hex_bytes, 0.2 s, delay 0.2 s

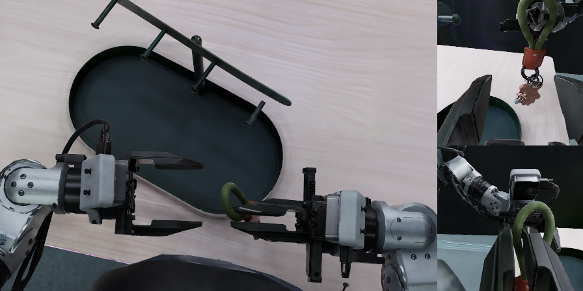R 23 613 52, -99 -15 7, 6 3 100, 7. L -28 655 78, 100 5 -4, -4 -1 -100, 55. Camera 807, 0 98 20, 100 0 0

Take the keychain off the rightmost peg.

82D8107F67FF8357F5FFF7FC80A83C7FB80980B53F
